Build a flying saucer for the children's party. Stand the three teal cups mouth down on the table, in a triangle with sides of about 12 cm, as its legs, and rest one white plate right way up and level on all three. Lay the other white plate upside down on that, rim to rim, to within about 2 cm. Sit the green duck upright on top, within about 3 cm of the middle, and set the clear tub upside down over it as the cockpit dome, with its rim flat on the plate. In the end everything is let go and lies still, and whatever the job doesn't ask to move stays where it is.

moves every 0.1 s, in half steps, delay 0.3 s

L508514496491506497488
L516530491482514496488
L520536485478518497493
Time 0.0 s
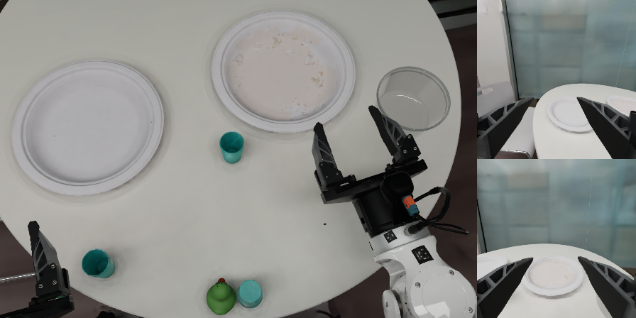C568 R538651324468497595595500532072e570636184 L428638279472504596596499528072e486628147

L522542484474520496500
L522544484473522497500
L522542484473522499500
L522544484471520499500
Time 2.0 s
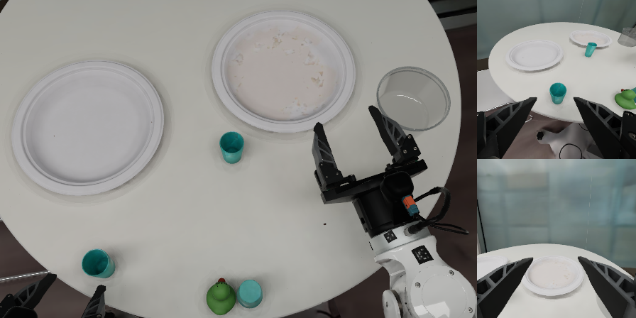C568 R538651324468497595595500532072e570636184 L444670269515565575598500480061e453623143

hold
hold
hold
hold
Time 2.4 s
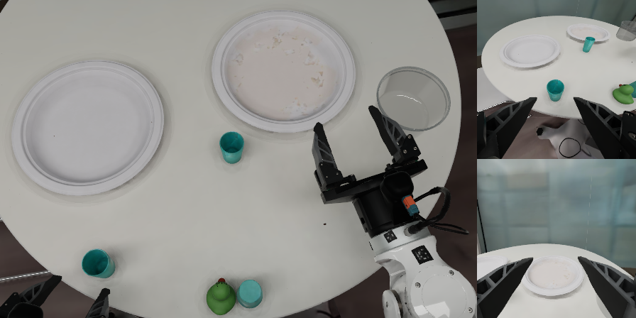C568 R538651324468497595595500532072e570636184 L445671268517567572597500477061e450623144

L502514513
L504524525
L504526525
L504514514
L503512511
L502514513
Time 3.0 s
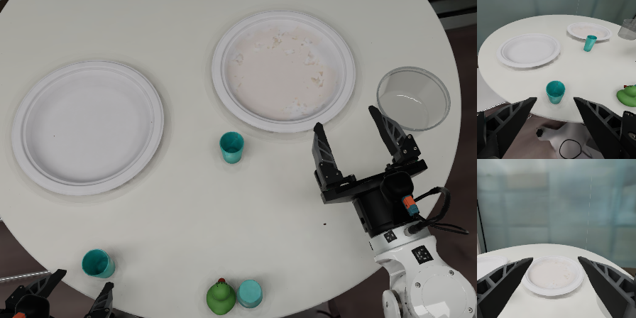C568 R538651324468497595595500532072e570636184 L446674271517568572597500477061e449625146

L502514513
L503512511
L503512511
L501512511
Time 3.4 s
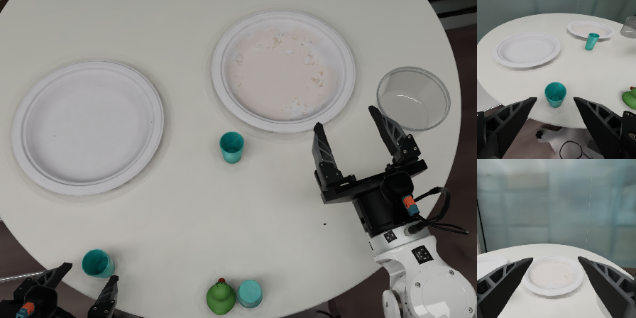C568 R538651324468497595595500532072e570636184 L447677274517568572597500477061e449627149

L501510509
L500506506502500501460
L501502503502500501460
L500502500500500500460
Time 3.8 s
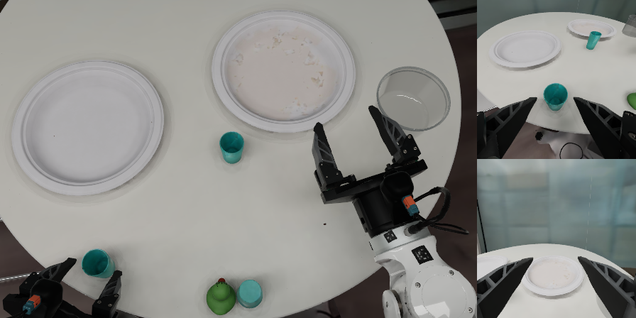C568 R538651324468497595595500532072e570636184 L447679276517568572597500477061e448628151

L500502500500500500463
L500502500500500500463
L500502500500500500463
hold
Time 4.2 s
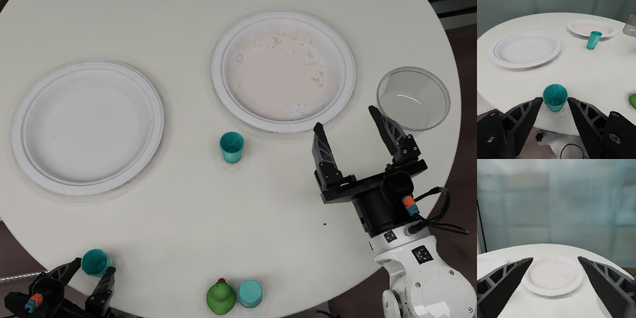C568 R538651324468497595595500532072e570636184 L447679276517567572597501476038e448629151

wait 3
R493500496497494509486 L500482500501492490490
R485500489494490519486 L500464500504486480490
R482502484490486524492 L508454507511484474490
R479502482487484527500 L513458511512482470490
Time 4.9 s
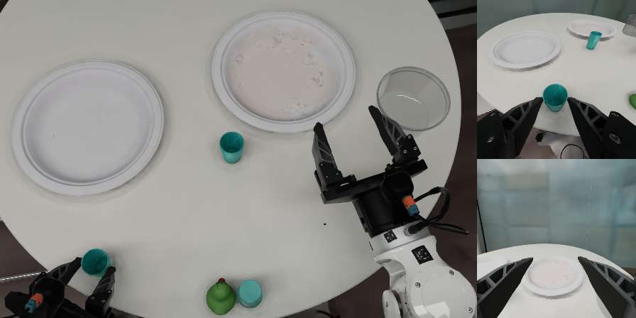C568 R537651324467497594594502533070e570636184 L447679276517567572597499477038e449629151

R479502482485484527500 L525470515511482468490
R477502482485484527500 L532478519508482469490
R479500482485484527500 L535482522509482467490
R479502482485484527500 L539482523510484465490
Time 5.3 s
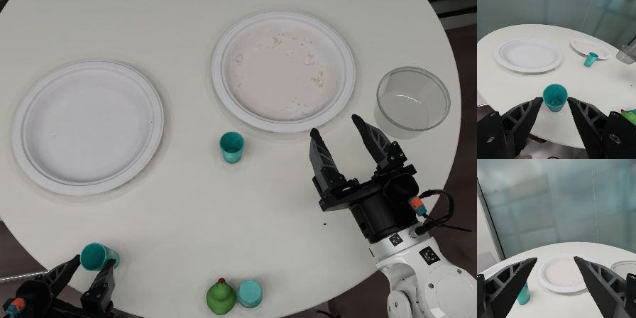C568 R533651320458497591588522541059e572635184 L450672278521559578598481488038e458631151

R479502482485484527500 L535486522509486467490
R479504482483484526500 L535486522509486467490
R479506480481484525500 L535484522508486465490
R479506480481484525500 L537484523508488463490
